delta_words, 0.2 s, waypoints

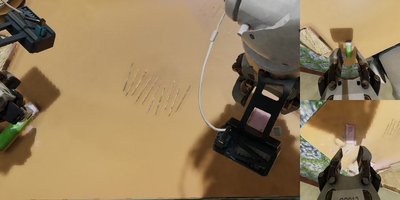R 11 660 156, -9 99 -13, -87 -1 50, 45. L -355 659 166, 0 100 1, 73 1 -68, 41. Camera 714, -22 95 23, 97 22 0

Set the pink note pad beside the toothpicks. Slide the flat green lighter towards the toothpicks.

R right 1 down 4 near 4 ccw 3 tipright 1 close 1 L left 1 down 1 tipaway 0 close 1
